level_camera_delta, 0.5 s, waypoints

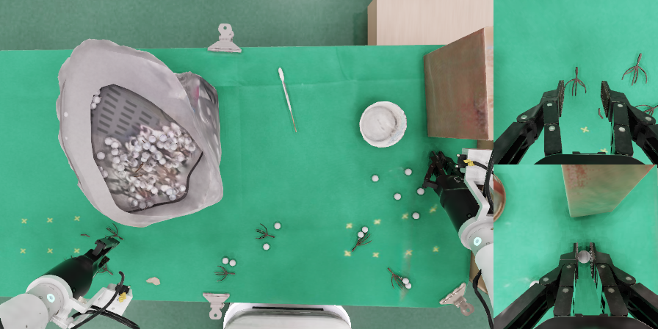R 366 869 -66, 3 88 47, 100 -1 -4, 13. L -356 818 -274, -1 100 0, -52 0 -85, 41. Camera 889, -6 99 -10, 100 6 0

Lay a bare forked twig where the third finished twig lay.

R500500500500500500491 L501513506499500499501
